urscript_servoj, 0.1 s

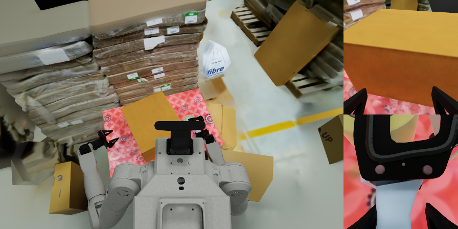R joints 13 -15 10 98 -3 -41 11, 492 -191 32, 61 22 -76, 34 -94 0, 55. L joints -25 24 34 -99 19 2 77, 391 441 246, 61 -75 -24, -78 -63 1, 76. Camera -151 18 1452, 50 1 -86, -1 -100 -2
servoj([0.2280, -0.2704, 0.1780, 1.7032, -0.0590, -0.7099, 0.1979]) # right
rq_move(100) # right
servoj([-0.4449, 0.4176, 0.5900, -1.7299, 0.3351, 0.0406, 1.3353]) # left
rq_move(38) # left

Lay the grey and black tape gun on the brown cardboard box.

servoj([0.2250, -0.2658, 0.1778, 1.7029, -0.0598, -0.7053, 0.2005]) # right
rq_move(218) # right
rq_move(34) # left
